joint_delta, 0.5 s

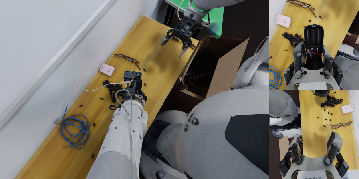R joints -104 67 60 -112 -41 -43 -58, 308 -284 169, 7 72 -69, 100 -9 1, 95. L joints -45 -82 54 -122 -41 3 7, 353 -48 108, 28 -59 -76, -90 -44 0, 56. Camera 247 128 752, 17 -27 -95, -85 -53 0

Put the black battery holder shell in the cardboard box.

R393552607527680512498501 L606460497753769206584460
